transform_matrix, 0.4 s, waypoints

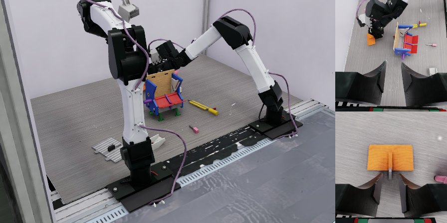R 527 -83 31, 80 19 -58, 23 -97 0, 33. L 330 139 311, 14 -88 -46, -98 -6 -18, 34. Camera -726 720 745, 71 -50 -50, -58 -82 0
right matrix: 0.561 0.228 0.796 0.527 0.131 -0.974 0.187 -0.083 0.817 -0.001 -0.576 0.031; gripper: 0.033
left matrix: -0.127 -0.982 0.139 0.330 -0.477 -0.062 -0.877 0.139 0.870 -0.178 -0.460 0.311; gripper: 0.034

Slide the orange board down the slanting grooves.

right matrix: 0.560 0.230 0.796 0.528 0.131 -0.973 0.189 -0.082 0.818 -0.002 -0.575 0.031; gripper: 0.000
left matrix: -0.126 -0.982 0.139 0.331 -0.477 -0.063 -0.877 0.140 0.870 -0.177 -0.460 0.310; gripper: 0.035
